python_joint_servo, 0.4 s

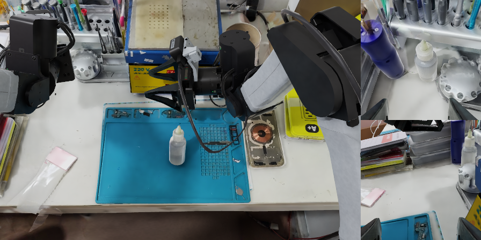R joints 23 139 61 58 -62 -8, 376 41 119, 5 99 -16, 98 -8 -17, 59. L joints -12 102 42 17 -23 -13, 421 260 146, 74 25 -63, 25 -96 -9, 45. Camera -2 -3 697, 45 -2 -89, -1 -100 2
right.servo_j([0.397, 2.427, 1.067, 1.010, -1.091, -0.145])
right.gripper.move(0.059)
left.servo_j([-0.208, 1.783, 0.734, 0.292, -0.405, -0.235])
left.gripper.move(0.045)

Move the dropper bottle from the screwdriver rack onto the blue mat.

right.servo_j([0.441, 2.682, 1.210, 1.108, -1.281, -0.334])
right.gripper.move(0.060)
left.servo_j([-0.095, 1.929, 0.947, 0.154, -0.182, -0.178])
left.gripper.move(0.044)
